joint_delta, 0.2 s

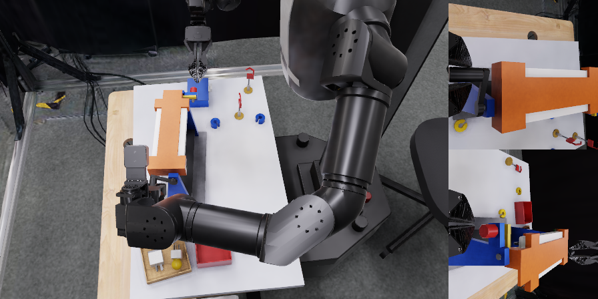R joints 15 -45 7 -104 -17 -5 66, 310 -149 229, 11 90 -43, 99 -12 1, 1. L joints -44 59 -53 -86 18 6 -72, 448 227 257, -6 -64 -77, -99 10 -1, 19. Camera 312 724 1192, -5 -53 -85, -99 10 0

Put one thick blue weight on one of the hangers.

R682459406386499525422511 L491513506499510502479513
